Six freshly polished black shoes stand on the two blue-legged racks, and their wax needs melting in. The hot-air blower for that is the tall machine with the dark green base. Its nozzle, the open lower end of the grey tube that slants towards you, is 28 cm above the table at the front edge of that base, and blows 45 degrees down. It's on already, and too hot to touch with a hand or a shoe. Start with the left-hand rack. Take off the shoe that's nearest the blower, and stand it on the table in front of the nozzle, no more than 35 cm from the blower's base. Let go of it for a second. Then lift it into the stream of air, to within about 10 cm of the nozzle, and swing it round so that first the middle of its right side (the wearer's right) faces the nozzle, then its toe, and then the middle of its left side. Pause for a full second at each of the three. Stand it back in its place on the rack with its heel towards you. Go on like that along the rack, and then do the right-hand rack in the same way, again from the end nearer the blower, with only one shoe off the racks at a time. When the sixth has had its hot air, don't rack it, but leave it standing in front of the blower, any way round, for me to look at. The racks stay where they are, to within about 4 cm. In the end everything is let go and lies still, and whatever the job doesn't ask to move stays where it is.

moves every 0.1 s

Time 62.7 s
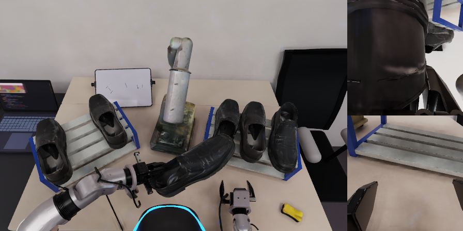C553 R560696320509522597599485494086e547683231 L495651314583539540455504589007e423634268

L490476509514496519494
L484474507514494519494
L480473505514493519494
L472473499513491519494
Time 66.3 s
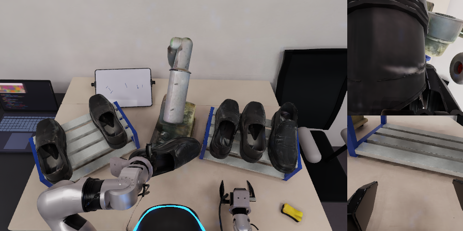C553 R560696320509522597599485494086e547683231 L483648323522566571491428569007e438616278

L475508485498494485494
L477507484498492485494
L476503485499489485494e477508469
L475501486499487486494e481506467
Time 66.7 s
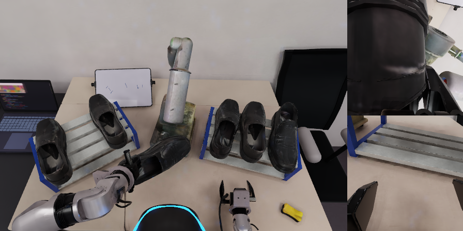C553 R560696320509522597599485494086e547683231 L473649319524563574472432568007e428621269

L475501484498485487494
L475504482496484487494
L475504480496484487494
L475503480497483488494
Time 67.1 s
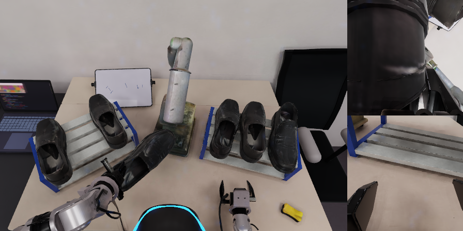C553 R560696320509522597599485494086e547683231 L461648313515559580444439556007e423624256

L478499476499484488494
L479494474501484488494
L480487484504485488494
L482482496506486489494
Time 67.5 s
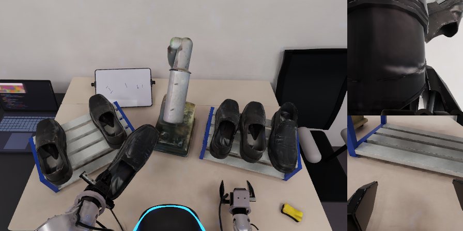C553 R560696320509522597599485494086e547683231 L452644306505553585426445539007e421628247

L480479510506485488494
L477478517506483486494
L478483519504484484494
L479486519503484483494
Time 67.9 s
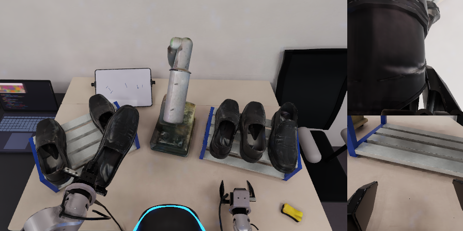C553 R560696320509522597599485494086e547683231 L444637311495545589414452520007e421629246

L478491518501484484494
L476493519501483484494
L475498519500483484494
L475501519499483485494
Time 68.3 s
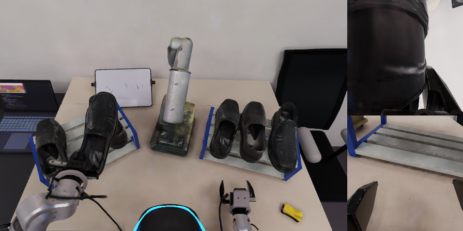C553 R560696320509522597599485494086e547683231 L433634317481545587405469496007e421628249

L475505519498483486494
L475508519498482486494
L477512519498482486494
L479513519498482486494
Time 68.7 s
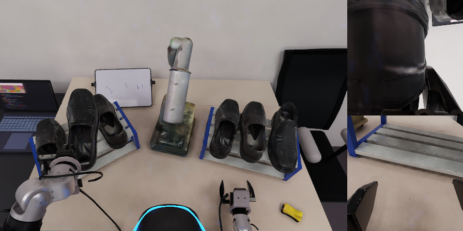C553 R560696320509522597599485494086e547683231 L424636323469549581405480476007e421627252

L483519521496483485494
L486524522495483485494
L490531522493486486494
L493534520493489488494
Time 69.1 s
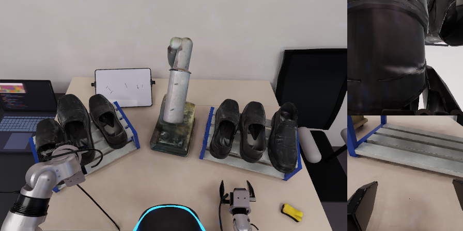C553 R560696320509522597599485494086e547683231 L416646330459561568411490455007e422626260

L497528515495494491494
L500525511498498493494
L503521508500500495494
L504520507500501497494
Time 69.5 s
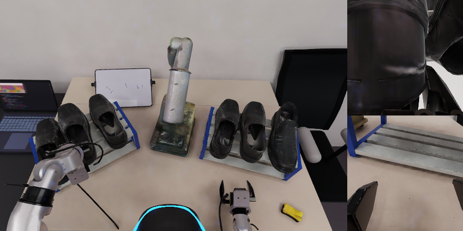C553 R560696320509522597599485494086e547683231 L414655332458567561414492449007e423628263

L507515507500502497494e499508504
L508511506501503497494e499507503
L508506506503503497494
L507499506505502498494
